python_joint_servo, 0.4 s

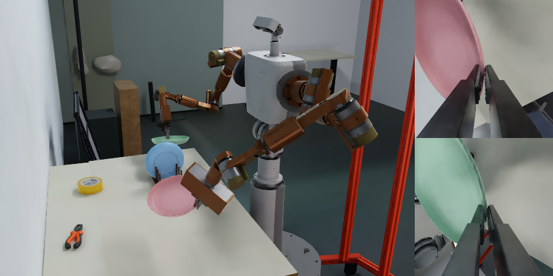R joints 88 -65 -59 -98 80 106 13, 318 -461 135, 7 66 -75, -9 -74 -66, 3. L joints -19 7 50 -102 33 -43 -29, 465 463 234, 7 -59 -80, -59 62 -51, 3. Camera 854 1612 906, -32 -88 -34, -94 35 0
right.servo_j([1.542, -1.133, -1.037, -1.712, 1.405, 1.852, 0.227])
right.gripper.move(0.003)
left.servo_j([-0.338, 0.121, 0.870, -1.787, 0.577, -0.751, -0.512])
left.gripper.move(0.003)

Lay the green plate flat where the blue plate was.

right.servo_j([1.661, -1.120, -1.044, -1.695, 1.447, 1.890, 0.325])
right.gripper.move(0.000)
left.servo_j([-0.318, 0.107, 0.887, -1.770, 0.473, -0.782, -0.542])
left.gripper.move(0.000)
